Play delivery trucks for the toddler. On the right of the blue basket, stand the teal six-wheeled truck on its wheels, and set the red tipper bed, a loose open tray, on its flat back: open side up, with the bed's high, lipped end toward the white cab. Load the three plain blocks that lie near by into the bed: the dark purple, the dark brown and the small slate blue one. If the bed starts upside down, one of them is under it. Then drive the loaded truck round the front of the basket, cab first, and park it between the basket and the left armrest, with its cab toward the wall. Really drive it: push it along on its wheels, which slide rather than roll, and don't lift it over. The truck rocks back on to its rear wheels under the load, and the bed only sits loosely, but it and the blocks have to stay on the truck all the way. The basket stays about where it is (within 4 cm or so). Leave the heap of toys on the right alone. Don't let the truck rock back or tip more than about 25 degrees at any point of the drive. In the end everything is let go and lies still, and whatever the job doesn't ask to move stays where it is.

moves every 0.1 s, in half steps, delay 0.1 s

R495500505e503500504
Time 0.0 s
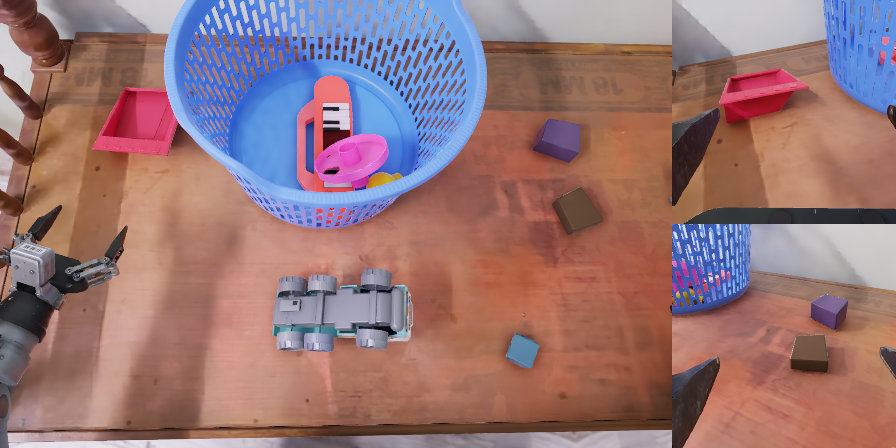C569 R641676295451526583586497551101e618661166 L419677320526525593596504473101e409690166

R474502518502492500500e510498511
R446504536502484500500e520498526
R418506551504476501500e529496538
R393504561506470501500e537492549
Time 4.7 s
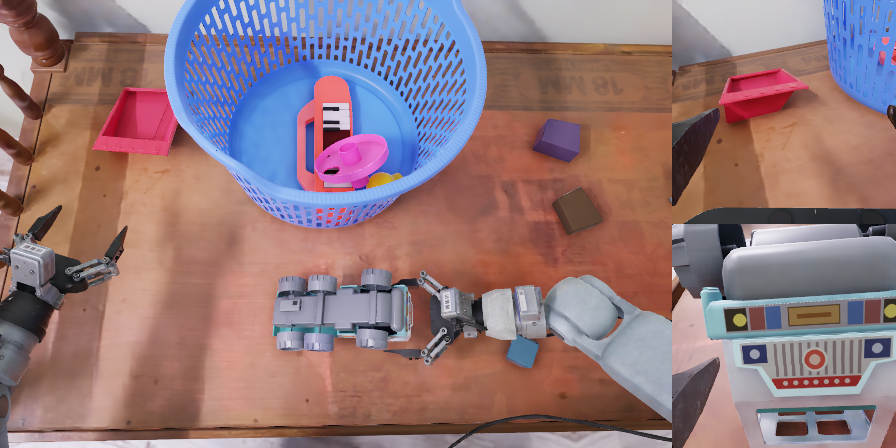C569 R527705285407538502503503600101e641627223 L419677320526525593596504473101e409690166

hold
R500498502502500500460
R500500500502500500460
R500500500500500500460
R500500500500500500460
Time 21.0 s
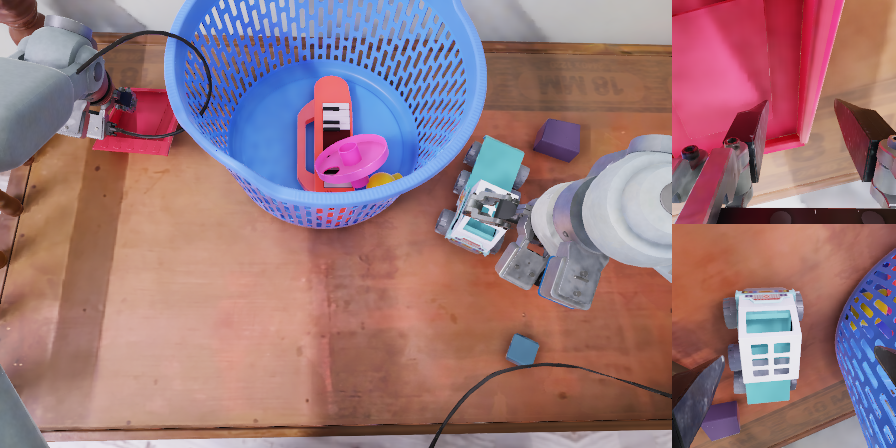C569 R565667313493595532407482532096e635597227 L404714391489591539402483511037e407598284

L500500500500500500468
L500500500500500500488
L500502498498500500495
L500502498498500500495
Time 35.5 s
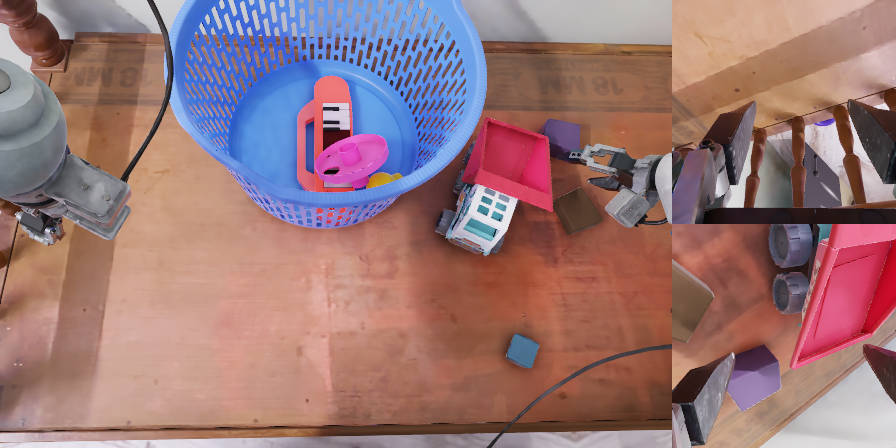C569 R610685347466582545414453520084e633594228 L422656311476596517461506408059e411550220

R553520475494450458500
R550528479497450460500
R539532487499450464500e462468548
R535538489499450466500e449458557
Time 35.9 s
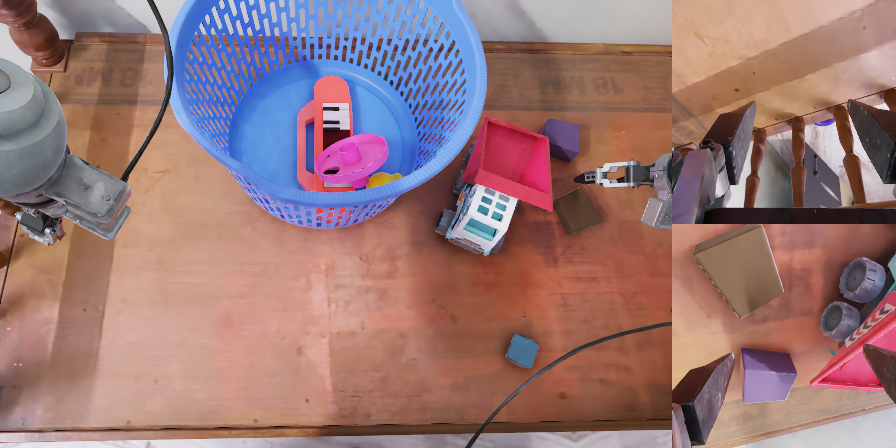C569 R620689342477591533403480486084e624581237 L422656311476596517461506408059e411550220

R536556481496458468500
R532566482496466474500
R516558488498482486500e485502536
R501548494497494496500e488504532
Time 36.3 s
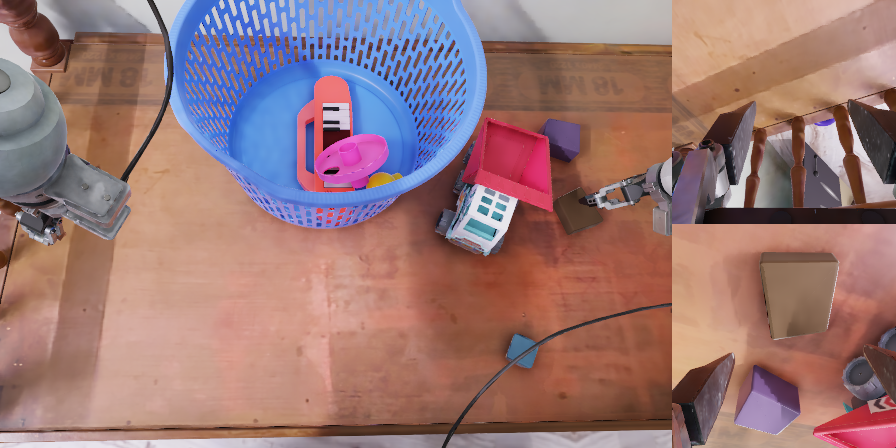C569 R626698341487595528409499459084e618577246 L422656311476596517461506408059e411550220

R501528496
R502512498
hold
hold
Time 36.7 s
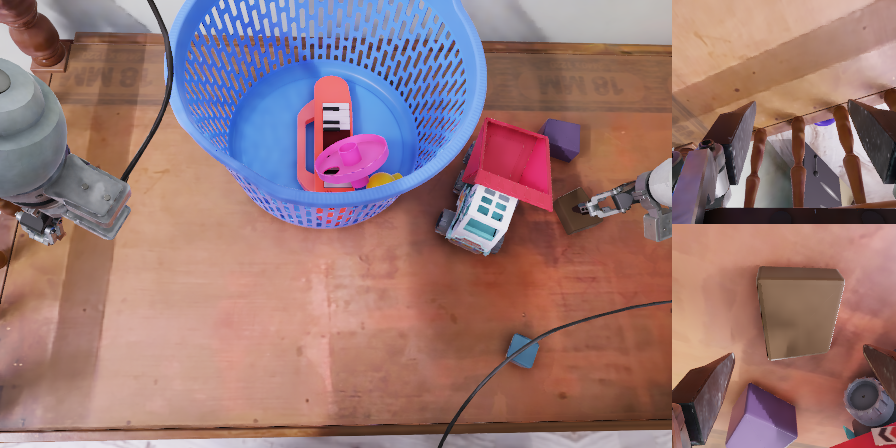C569 R626703340488596526409500458084e617578249 L422656311476596517461506408059e411550220

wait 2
R498506500500502500508
R498514500500504500508
R494532499500506502506
R490548497500506502500
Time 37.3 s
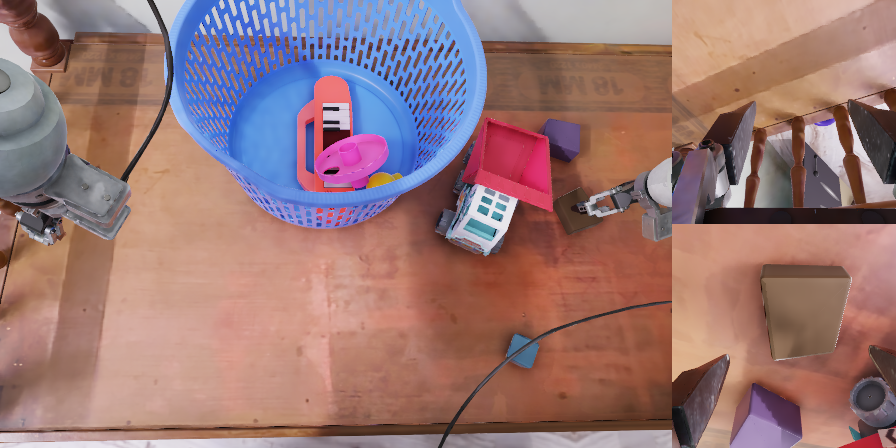C569 R627705341489596527409501459091e617579250 L422656311476596517461506408059e411550220

R490554497498504500500e500518526
R490554497498504500500e496518529
R496538499
R497526496
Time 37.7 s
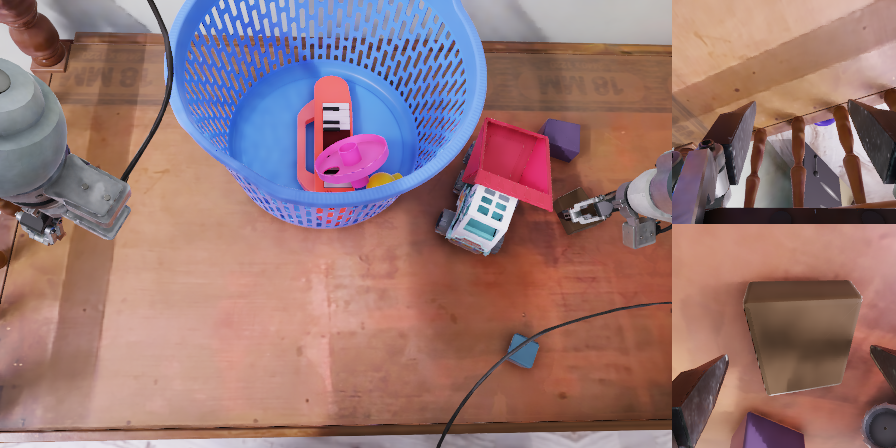C569 R625715340489596527407500463092e618582254 L422656311476596517461506408059e411550220

R498512498
R498504500
hold
hold
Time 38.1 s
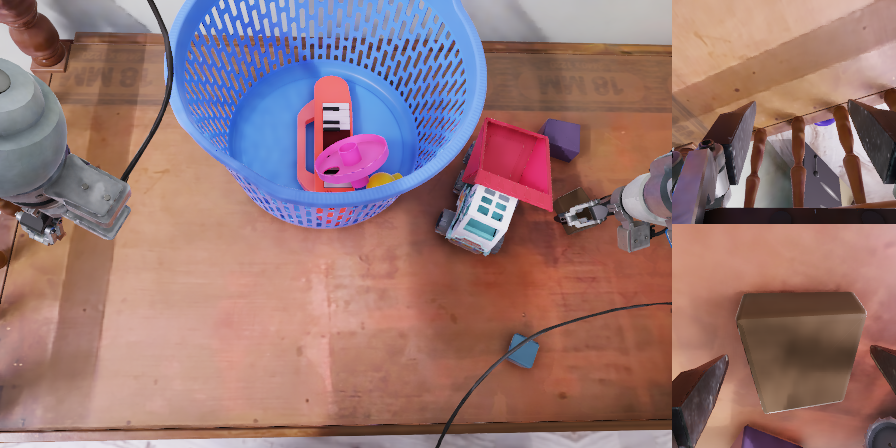C569 R625717340489596527407500463092e618583255 L422656311476596517461506408059e411550220

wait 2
R500500500500500500460
R500500500500500500460
R500500500500500500460
R500500500500500500460
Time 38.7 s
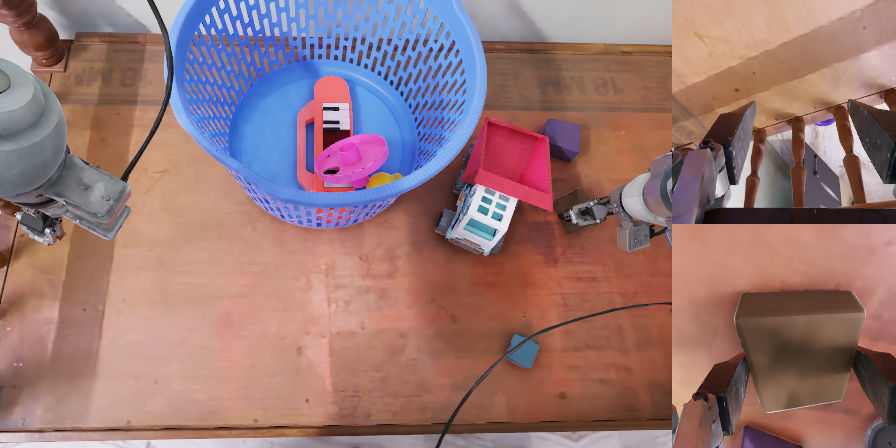C569 R625717340489596527407500463062e618583255 L422656311476596517461506408059e411550220

R500500500500500500460
R500500500500500500460
R500500500500500500460
hold
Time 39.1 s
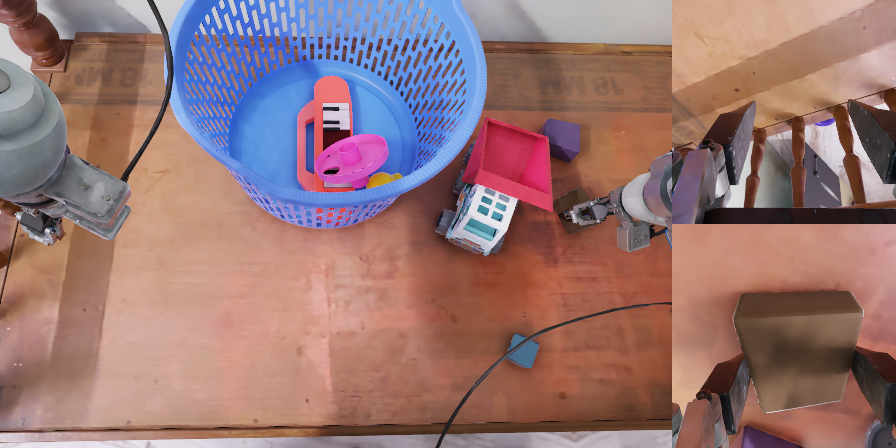C569 R625717340489596527407500463061e618583255 L422656311476596517461506408059e411550220

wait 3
R500488500
R500476500
R500446500500498500490
R498426500500496500490
R499402504500488502490
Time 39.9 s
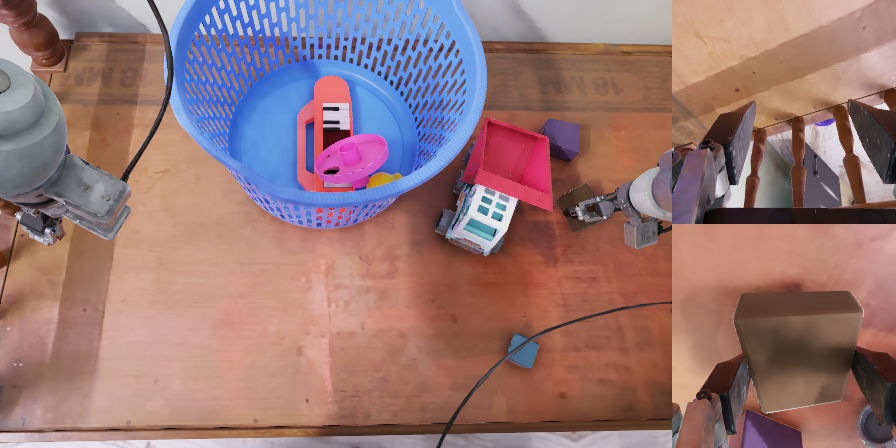C569 R625710340489596527407500462061e617580253 L422656311476596517461506408059e411550220

R497392505500480502490
R500384512500474502490e464454491
R496382513501468504490e462460501
R482398519501462504490
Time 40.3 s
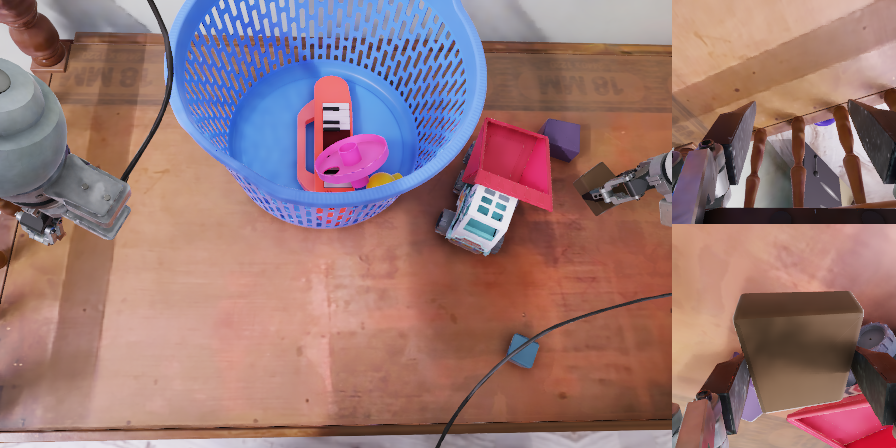C569 R622689340481596523415496447061e612572250 L422656311476596517461506408059e411550220

R467414525499460504490
R440440530499454504490
R424456537499450504490
R404480537497448506490
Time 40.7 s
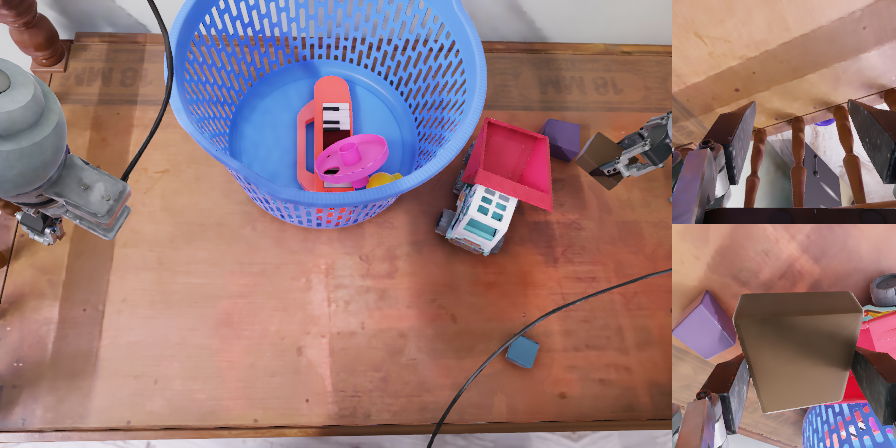C569 R613674345472595514436492424061e605570255 L422656311476596517461506408059e411550220

R395494543497448506490
R402512536499454506490
R415520532499460504490
R440534518498472502490e465524551
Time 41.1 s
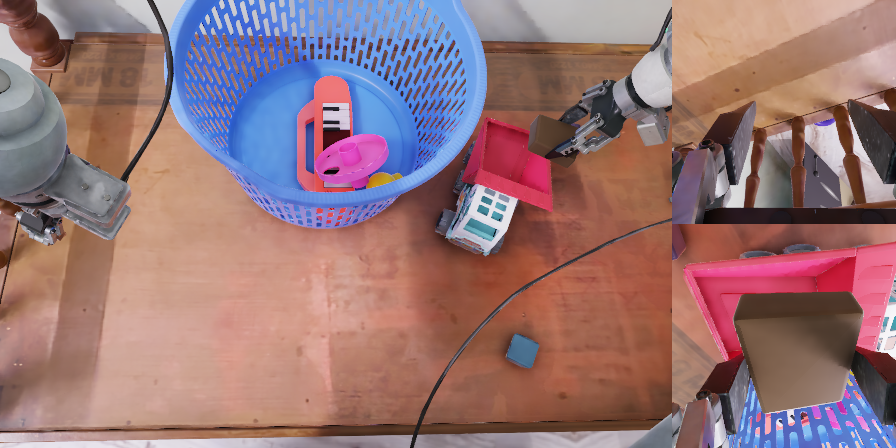C569 R593674352464593502466489407061e599574267 L422656311476596517461506408059e411550220

R453542512498480502490e469520543
R476556499498490500490
R487564496
R490564489
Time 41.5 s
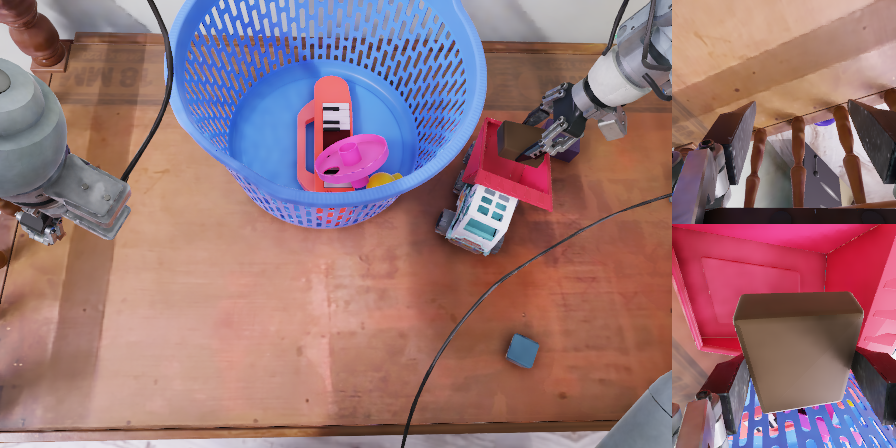C569 R585683354464593497478488403061e594578275 L422656311476596517461506408059e411550220

R492564487
R494548489
R497534490
R499514496
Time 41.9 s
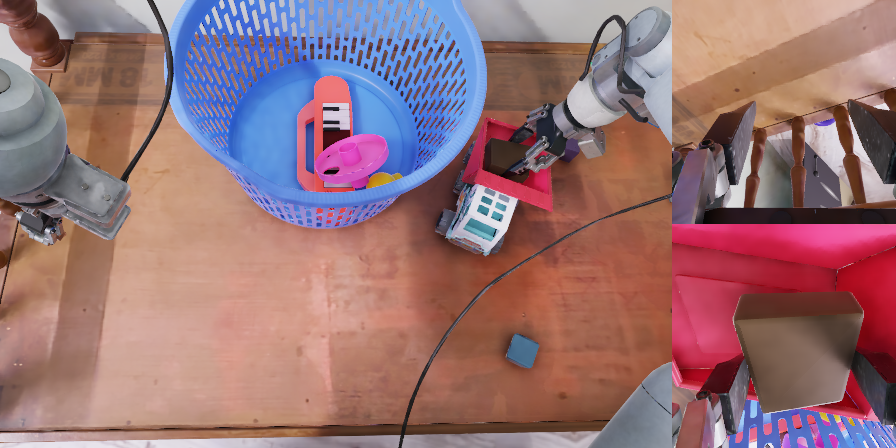C569 R583693353464593496478488403061e594581277 L422656311476596517461506408059e411550220

R499506496
hold
hold
R498504498
R494510499
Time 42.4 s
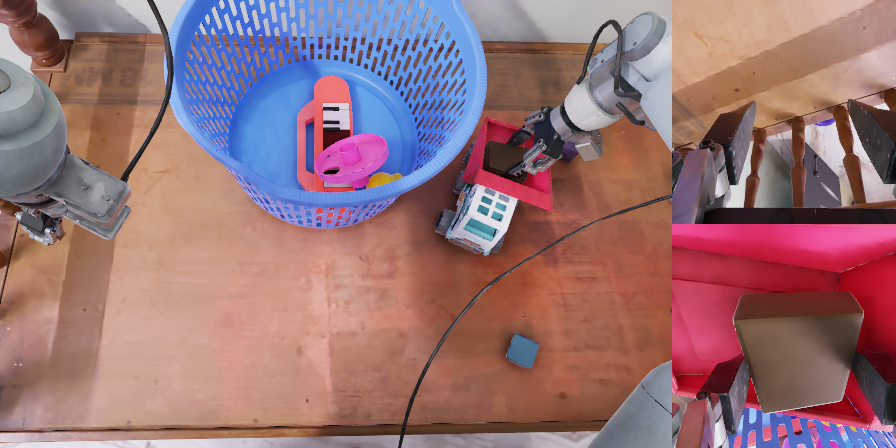C569 R583695352464593496478488403061e594581277 L422656311476596517461506408059e411550220

R494508499
R496510499
R498512500
R498510500
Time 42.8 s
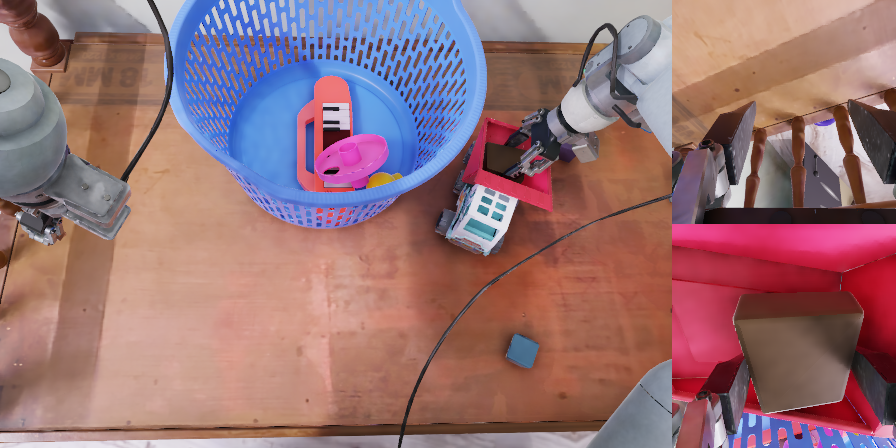C569 R583696352463593496478488403061e594582278 L422656311476596517461506408059e411550220

R498510500
R498512500
R498510500
R498510500
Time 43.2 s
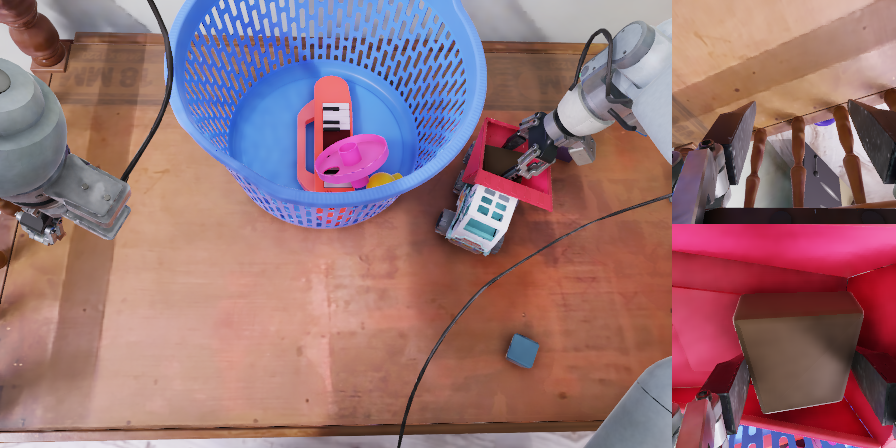C569 R582699353464593496478488403061e594583278 L422656311476596517461506408059e411550220

R500500500
R500500500
hold
hold
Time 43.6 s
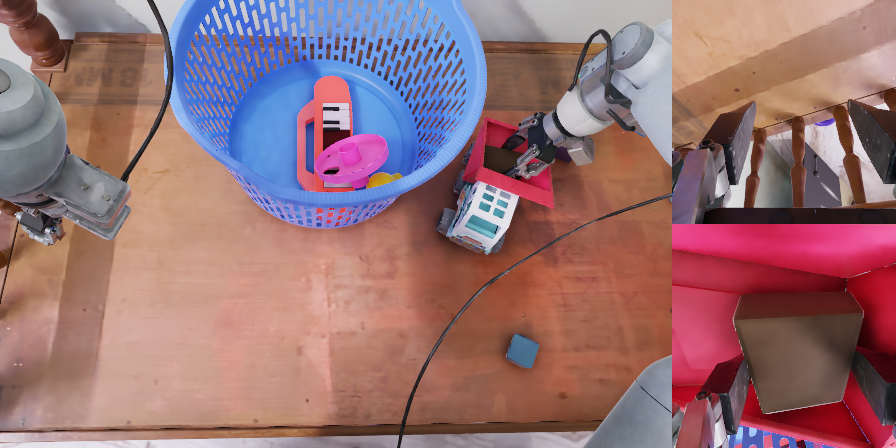C569 R582699353463593496478488403061e594583279 L422656311476596517461506408059e411550220

hold
hold
R500500500500500500514
R500500500500500500510
R502490500500500500508
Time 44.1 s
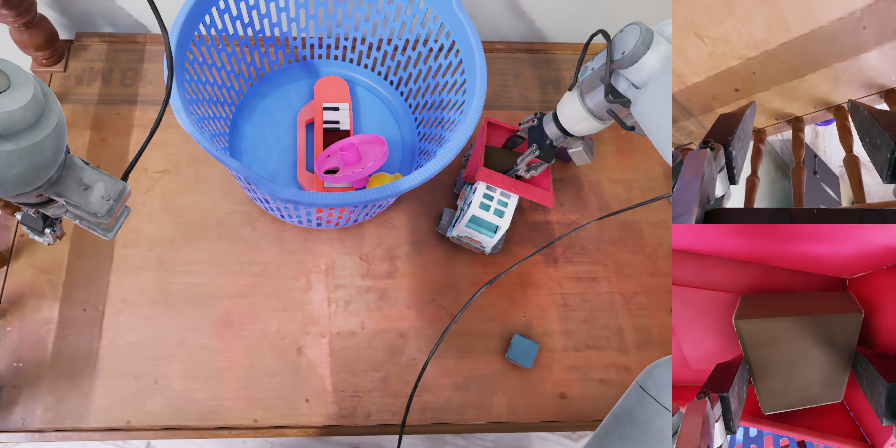C569 R582699353464593496478488403065e594583278 L422656311476596517461506408059e411550220

R504480499
R508452503
R515432506
R533428520503502494500
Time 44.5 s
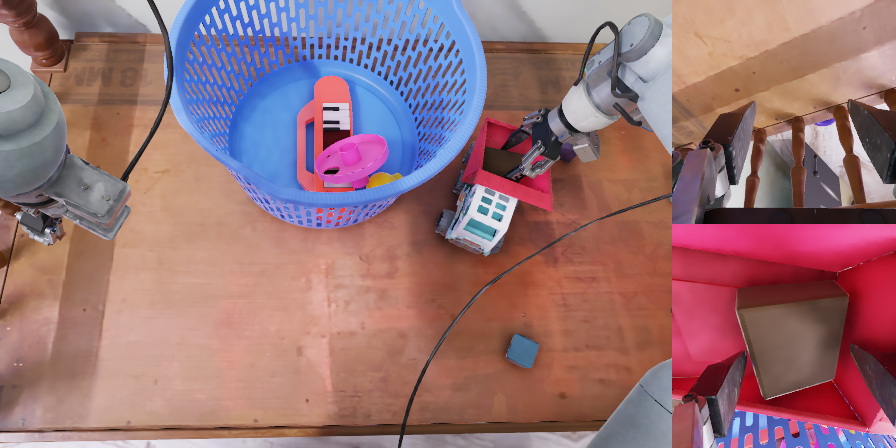C569 R583693352463593495479487403069e594581277 L422656311476596517461506408059e411550220

R548434530504502485500
R564450542505502477500
R573462551507504475500
R587488559506504469500
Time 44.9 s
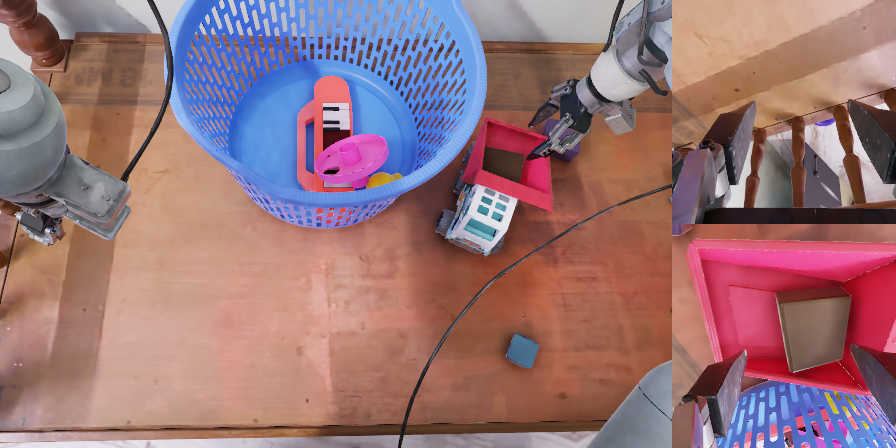C569 R592682358473596498476491403069e591579278 L422656311476596517461506408059e411550220

R598506565505504463500e458536548
R596526568505504463500e457550554
R598538567507506463500
R586552555506504469500
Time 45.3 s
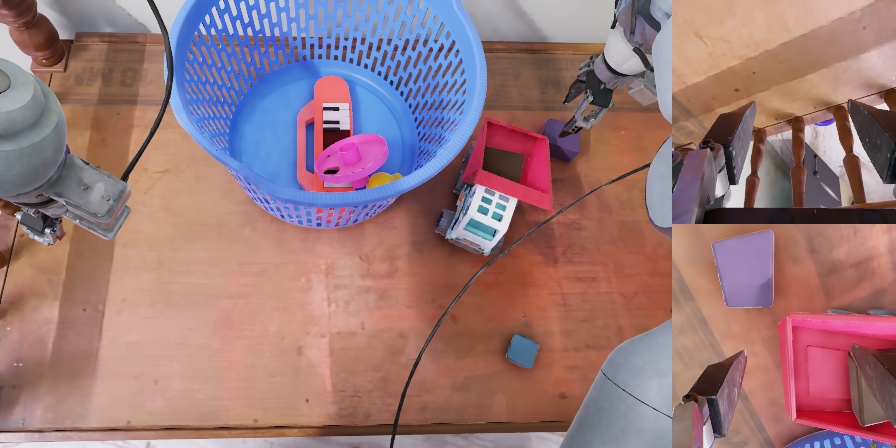C569 R610685370497600501473501404069e584587286 L422656311476596517461506408059e411550220

R571556547504502473500
R542550527502502484500
R515542510501502494500
R505520503
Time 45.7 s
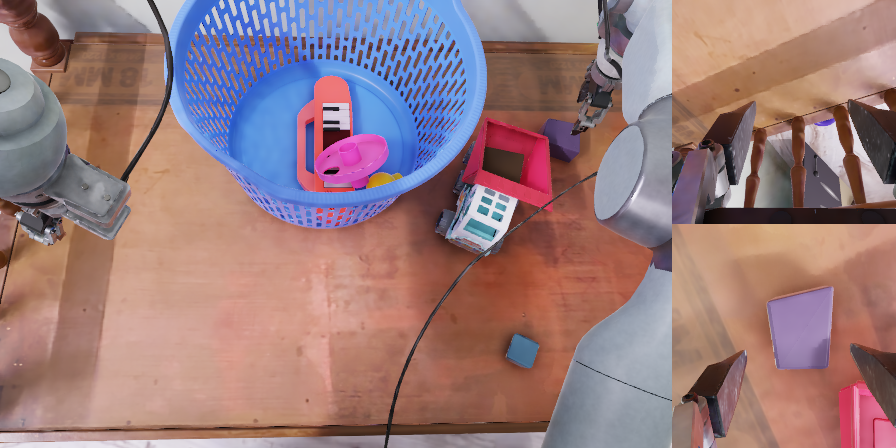C569 R621695378512599503472507404069e582598293 L422656311476596517461506408059e411550220

R502506500
hold
hold
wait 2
R500506500500500500517
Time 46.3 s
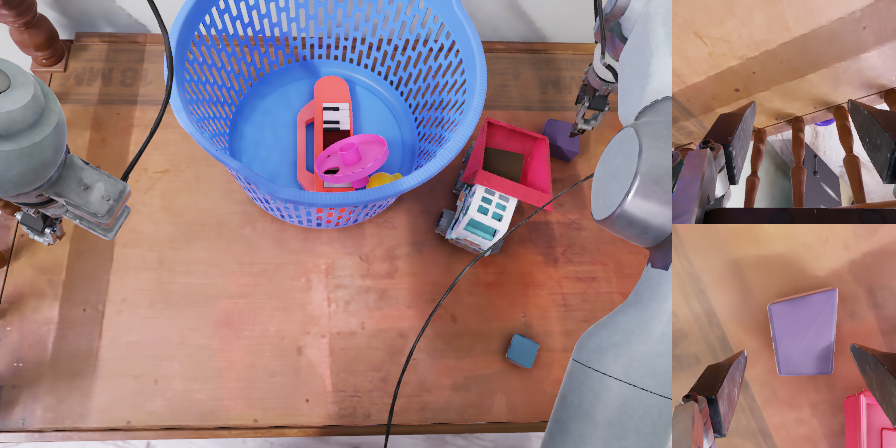C569 R622697378512599504471507404069e582599293 L422656311476596517461506408059e411550220

R500514498500500500517
R497532494500500500512
R495548491
R495556491
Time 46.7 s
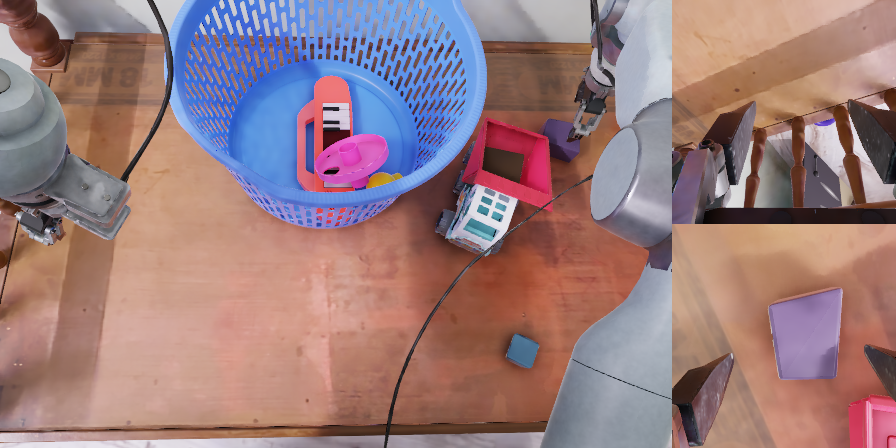C569 R622701378513599505471508405086e582600293 L422656311476596517461506408059e411550220

R495556493
R497542496
R499528496
R500512500
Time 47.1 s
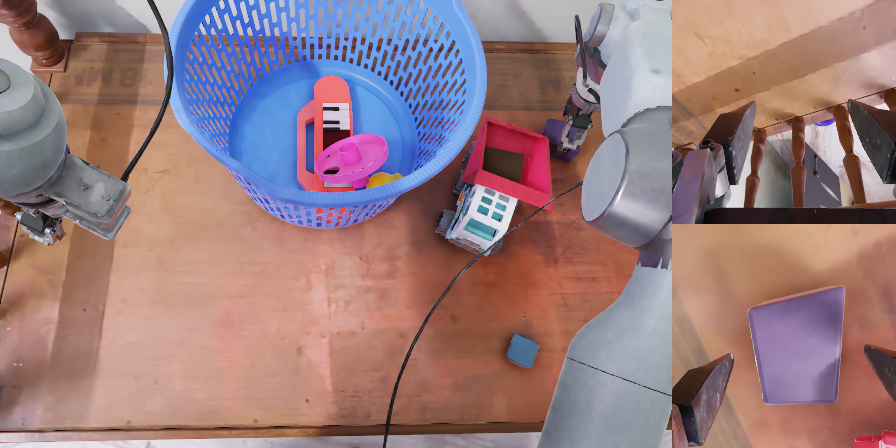C569 R621710377513599504471507404086e582603294 L422656311476596517461506408059e411550220

R500504500
hold
hold
hold
R500500500500500500460
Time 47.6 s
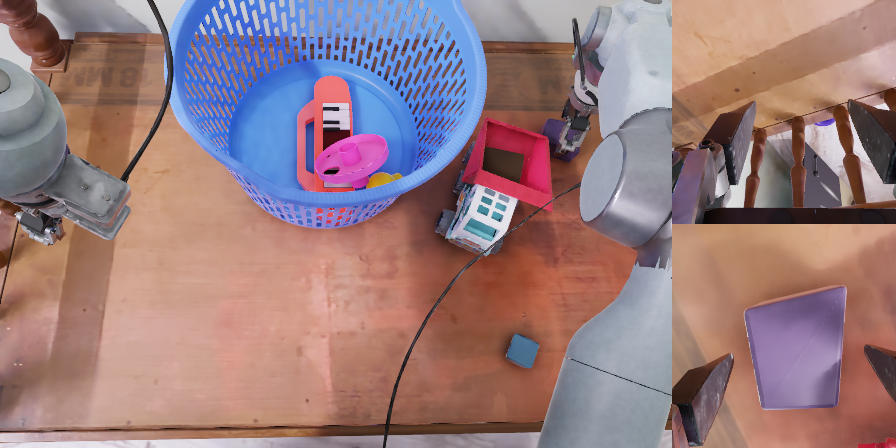C569 R621711377513599504471507404086e582604294 L422656311476596517461506408059e411550220

R500500500500500500460
R500500500500500500460
R500500500500500500460
R500500500500500500460
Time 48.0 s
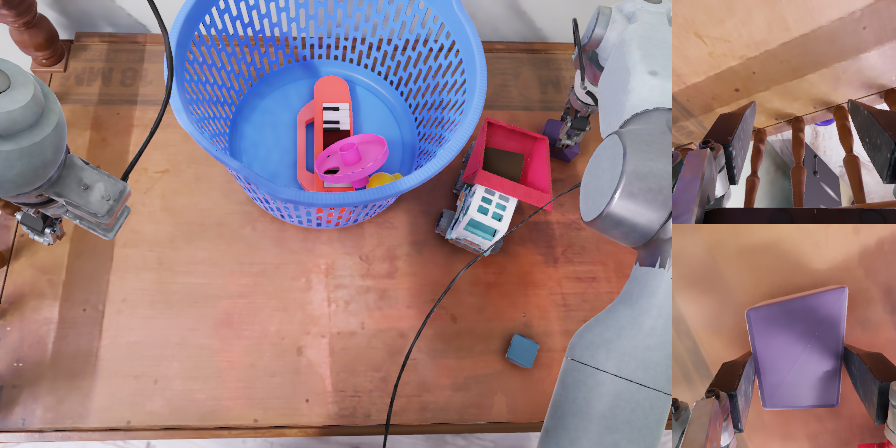C569 R621711377513599504471507404055e582604294 L422656311476596517461506408059e411550220

R500502500500500500460
R500500500500500500460
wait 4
R502490500502502500490
R502478498502506500490
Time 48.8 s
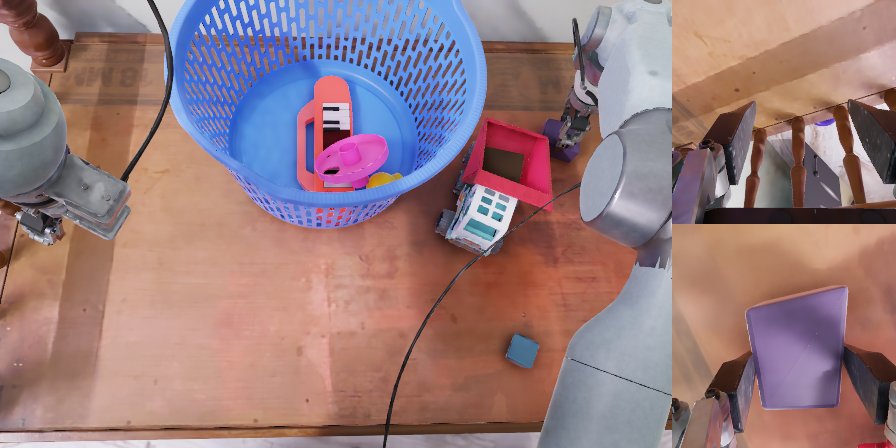C569 R621711377513599504471507405055e582603294 L422656311476596517461506408059e411550220

R505454495506516501490
R509436495510524501490
R512440496515536504490
R509454495519544509490
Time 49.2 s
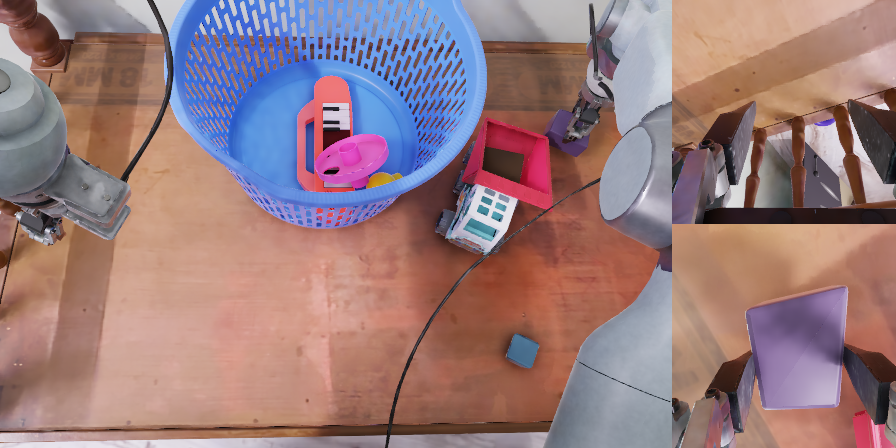C569 R622701377513599508458513410055e583595291 L422656311476596517461506408059e411550220

R513472492522550515490
R511478494524554517490
R504484497525558519490
R494484499523560521490
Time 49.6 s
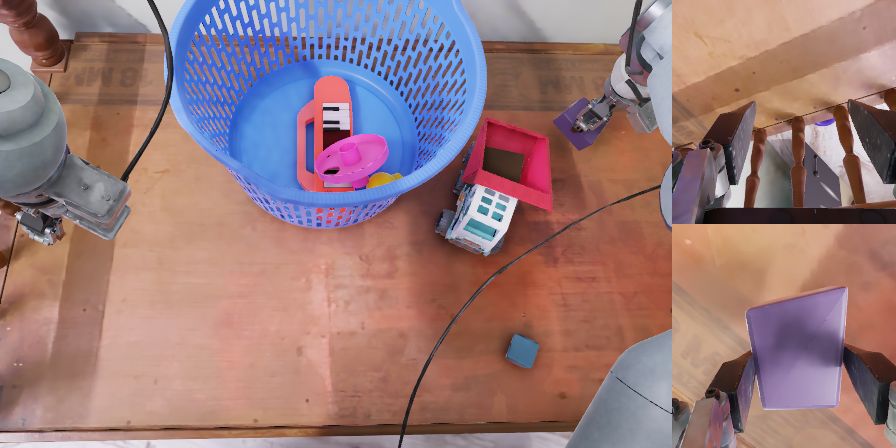C569 R625695377509597522426521436055e589586283 L422656311476596517461506408059e411550220

R486484500521560521490e517464465
R480482501521560521490e506464469
R478480501519560520490
R474480500517560522490
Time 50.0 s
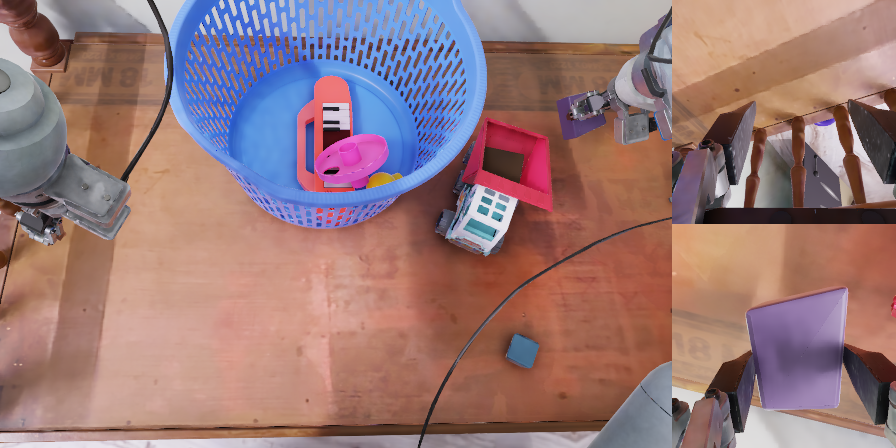C569 R623691379507594535403515479055e593579276 L422656311476596517461506408059e411550220

R466478503517560522490
R464476505517562522490e478466485
R462476503515562522490e467466492
R469478498511560519490
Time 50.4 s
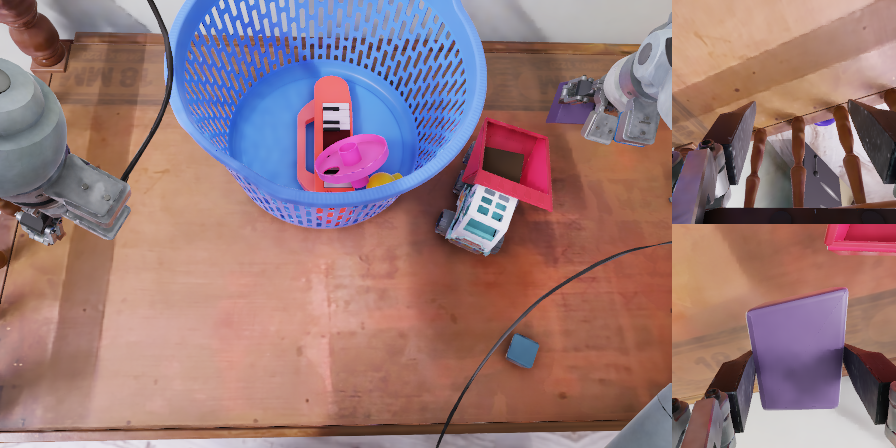C569 R617687380509590543403497526055e594574271 L422656311476596517461506408059e411550220

R467478492505560522490
R458476490499558524490
R451472484491556525490
R453472480487556526490
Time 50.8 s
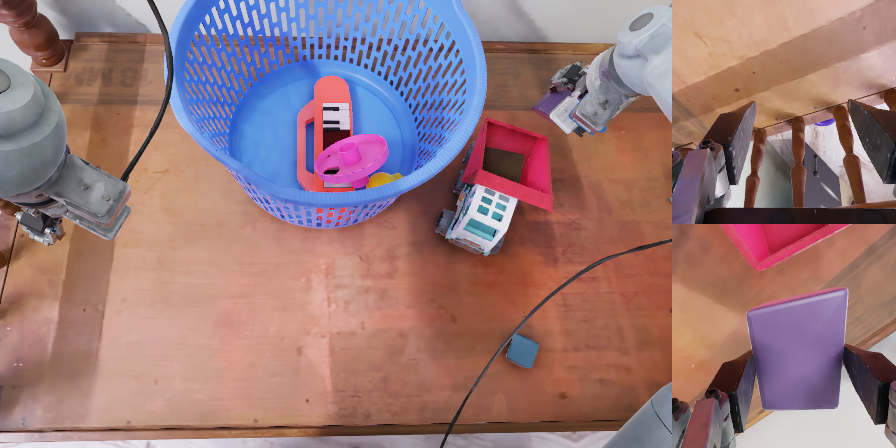C569 R609683378512591539426482565055e589570271 L422656311476596517461506408059e411550220

R451470478484556528490
R450472474480556531490
R452476476478554531490
R455478478478552529490
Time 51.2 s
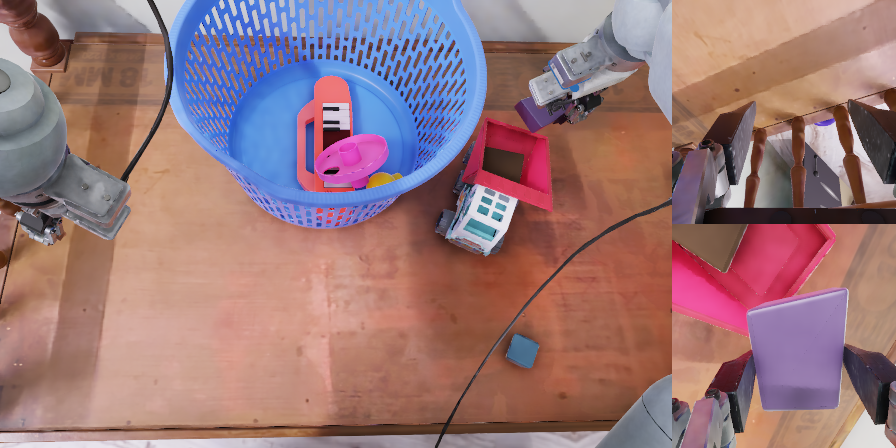C569 R598678371504598521464482591055e587570272 L422656311476596517461506408059e411550220

R463490481479552527490
R467500482481552525490
R482524488481546521490
R491538493482540517490
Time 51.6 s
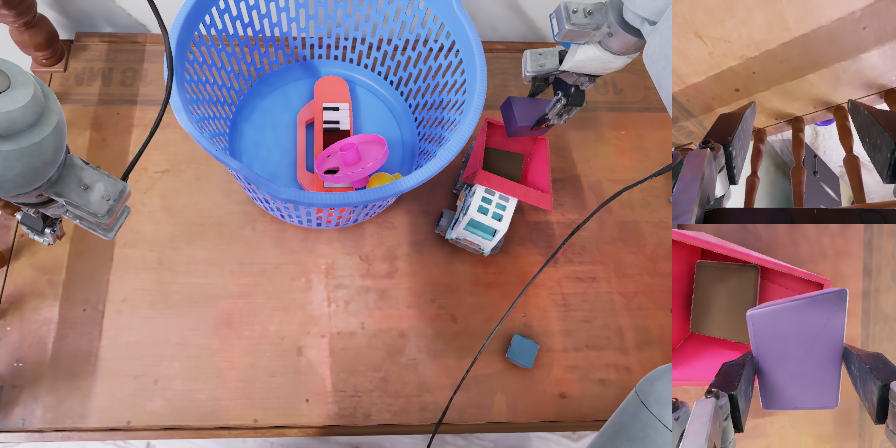C569 R590677366490599507503493600055e588575276 L422656311476596517461506408059e411550220

R502538498487526508490
R504526501491516505490
R503512504496508503490
R503504504
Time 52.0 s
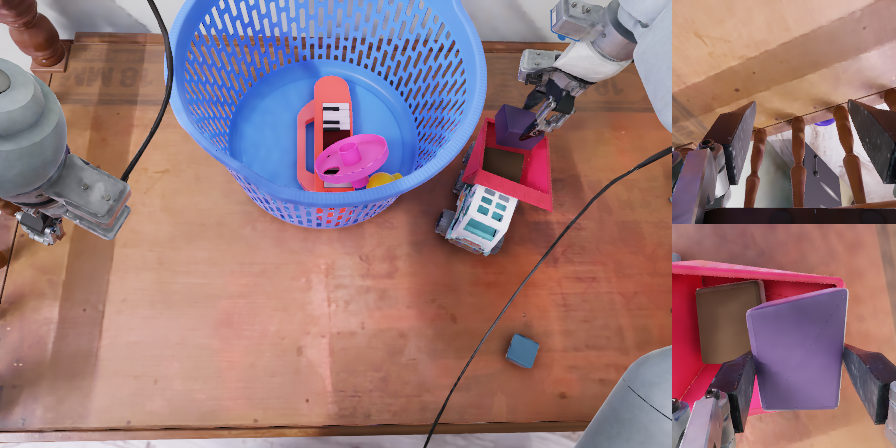C569 R589684365484599500520503598055e589582281 L422656311476596517461506408059e411550220

hold
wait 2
R502504500498500500490
R504508497494500501490
R502514498
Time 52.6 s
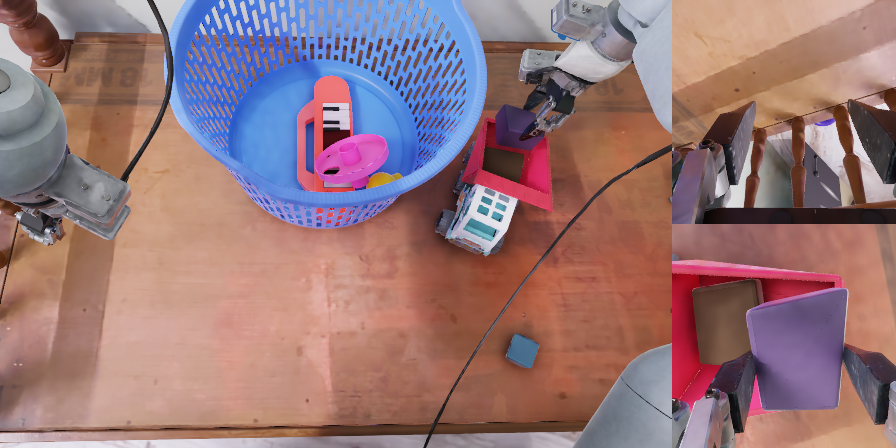C569 R590684365484599499521504598055e589583281 L422656311476596517461506408059e411550220

R500516502
R498514502
R498514500
R496514501
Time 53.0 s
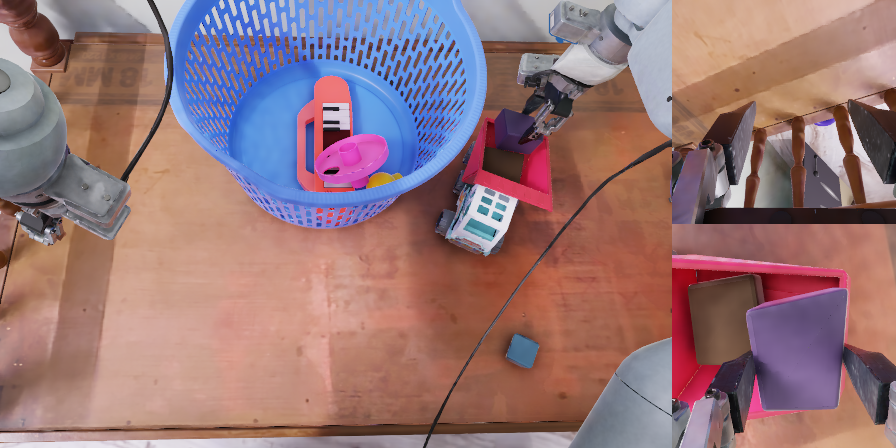C569 R590687365484599498521506598055e589585283 L422656311476596517461506408059e411550220

R496514499
R498516498
R498518498
R498516498
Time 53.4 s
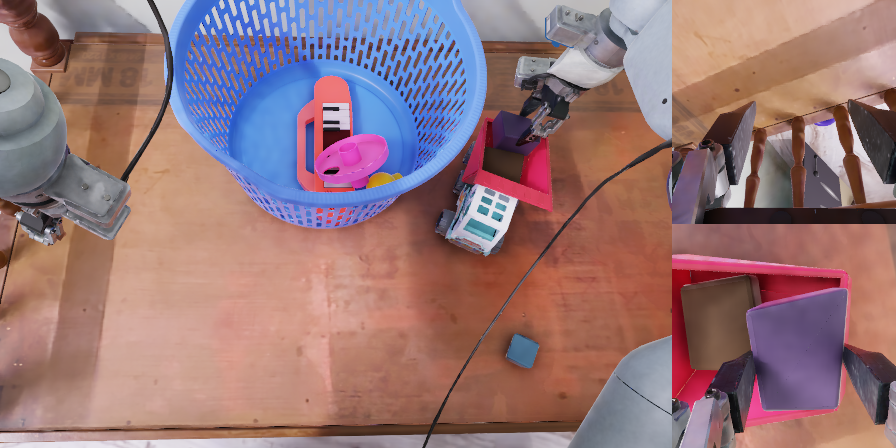C569 R590689366484599498521505598055e589586283 L422656311476596517461506408059e411550220

R498516498
R498518498
R498516498
R498516498
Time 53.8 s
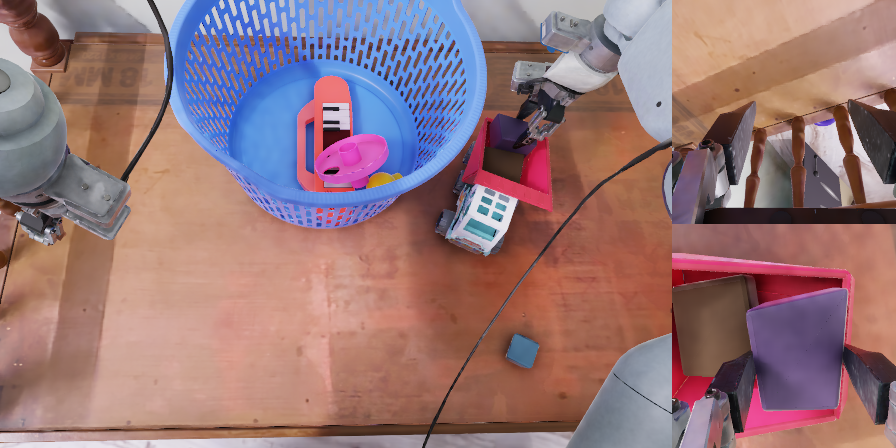C569 R590692366484599498521505598055e589587284 L422656311476596517461506408059e411550220

R498516498e491502505
R500516498e491502505
R501518496
R499520496
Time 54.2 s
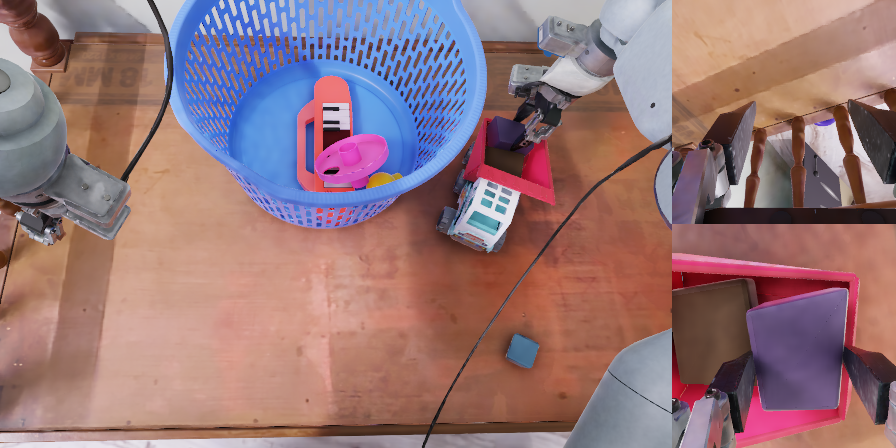C569 R590694366483599498521505598055e588587285 L422656311476596517461506408059e411550220

R500500500
R500500500500500500490
hold
hold
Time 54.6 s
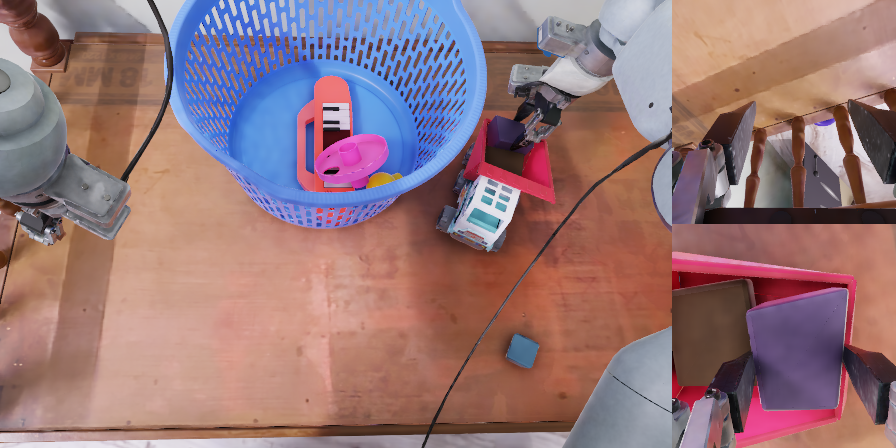C569 R590694367483599499521505598055e588588285 L422656311476596517461506408059e411550220

hold
hold
R500502498500500500514
R500502498500500500513
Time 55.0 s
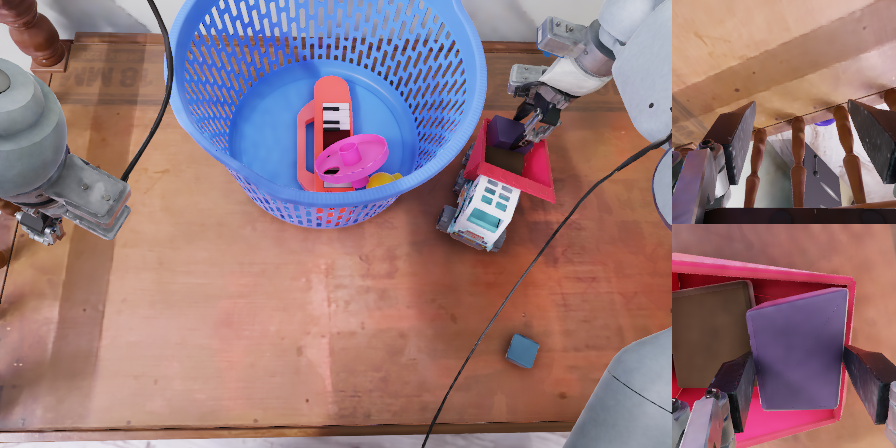C569 R589694367483599499521504598055e588588285 L422656311476596517461506408059e411550220

R502492498500500500511
R504478501
R504452501506500497500
R506432503510500497500
